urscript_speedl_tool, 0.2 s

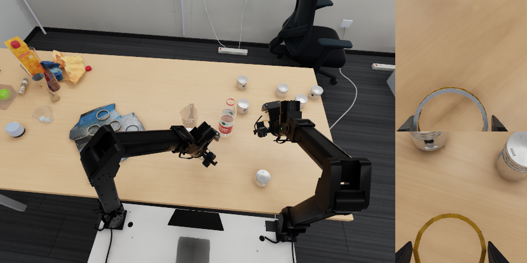R 293 780 524, -11 80 59, 98 -3 21, 58. L 27 825 422, 29 90 31, 73 0 -69, 58. Camera 867, 1 84 54, 100 -1 0

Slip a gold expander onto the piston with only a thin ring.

speedl(in_tool([0.060, 0.117, 0.025, -0.18, 0.07, 0.20]), a=5) # right
rq_move(122) # right
speedl(in_tool([0.033, 0.049, 0.022, -0.08, 0.01, 0.17]), a=5) # left
rq_move(124) # left
